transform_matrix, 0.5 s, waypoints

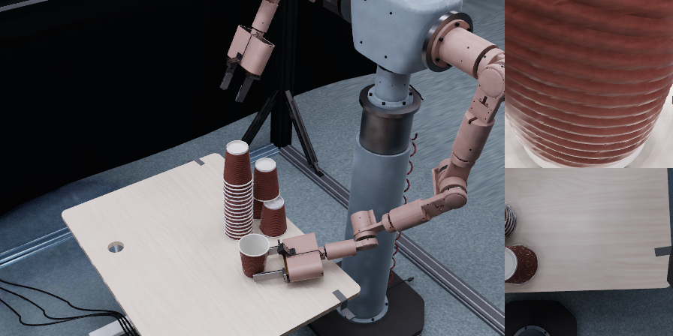R 403 -255 372, 47 0 -88, 1 -100 0, 82. L 551 112 25, 88 -45 -18, -46 -89 0, 81. Camera 1288 1254 1414, -43 -67 -61, -84 54 0
right matrix: 0.884 0.007 0.468 0.403 0.006 -1.000 0.004 -0.255 0.468 -0.001 -0.884 0.372; gripper: 0.082
left matrix: 0.156 -0.456 0.876 0.551 -0.080 -0.890 -0.449 0.112 0.984 0.000 -0.176 0.025; gripper: 0.081

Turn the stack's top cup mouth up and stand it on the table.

right matrix: 0.884 0.010 0.467 0.406 0.008 -1.000 0.005 -0.259 0.467 -0.001 -0.884 0.375
left matrix: 0.157 -0.459 0.874 0.495 -0.082 -0.888 -0.452 0.136 0.984 -0.001 -0.177 0.065; gripper: 0.082
